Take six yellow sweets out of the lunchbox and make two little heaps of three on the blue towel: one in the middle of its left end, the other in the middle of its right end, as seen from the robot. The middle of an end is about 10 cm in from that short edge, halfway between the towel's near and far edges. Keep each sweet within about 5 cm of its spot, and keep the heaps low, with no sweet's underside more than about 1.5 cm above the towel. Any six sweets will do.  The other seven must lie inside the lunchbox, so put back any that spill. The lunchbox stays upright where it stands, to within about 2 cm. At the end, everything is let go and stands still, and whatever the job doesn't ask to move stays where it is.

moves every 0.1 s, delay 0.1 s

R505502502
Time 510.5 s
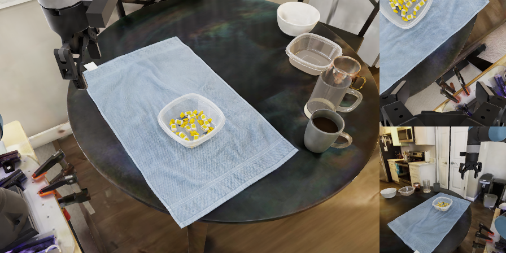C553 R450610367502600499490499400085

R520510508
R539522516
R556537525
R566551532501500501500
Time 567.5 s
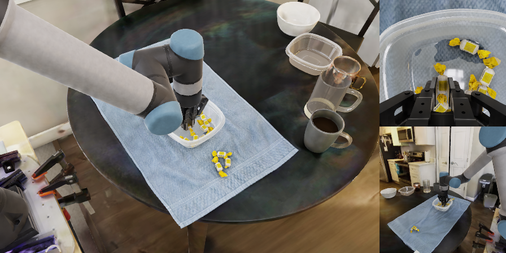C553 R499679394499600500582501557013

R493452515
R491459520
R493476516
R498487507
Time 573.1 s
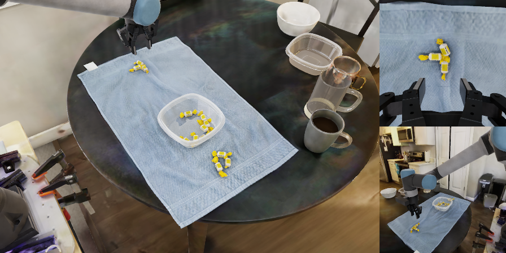C553 R461667459499600499582501557058

R501495502501500499527
R501495501501500500515
R501496501
R501497501
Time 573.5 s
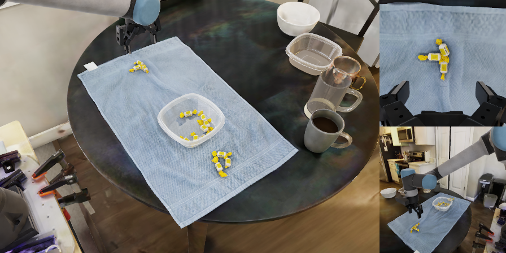C553 R461667460499600500582501557084

hold
hold
hold
hold
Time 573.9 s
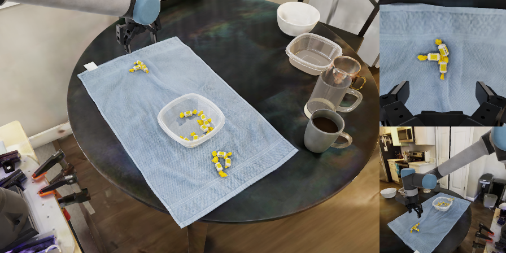C553 R461666460499600500582500557084

hold
hold
hold
hold
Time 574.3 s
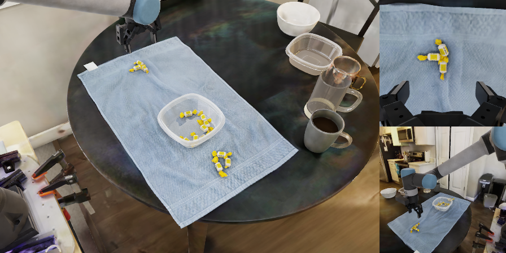C553 R461666460499600500582500557084

hold
hold
hold
hold
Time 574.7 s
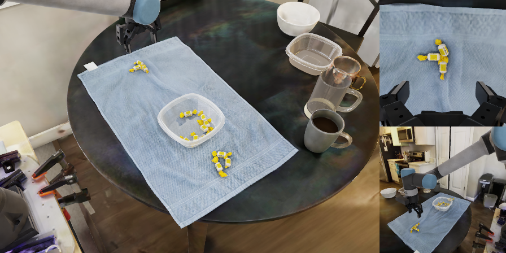C553 R461666460499600500582500557084

hold
hold
hold
hold
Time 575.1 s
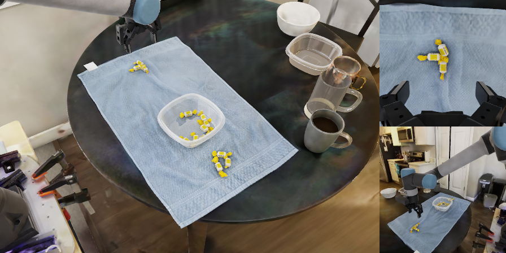C553 R461666460499600500582500557084

done
